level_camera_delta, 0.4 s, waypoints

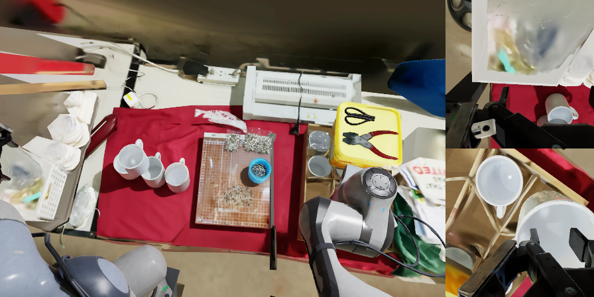R 313 1007 189, 0 100 0, -90 0 -44, 42. L -559 863 298, 0 100 0, 0 0 100, 88. Camera 1212, 0 93 37, 100 0 0

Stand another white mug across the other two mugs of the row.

R497502499500500501522 L500499500500500500500
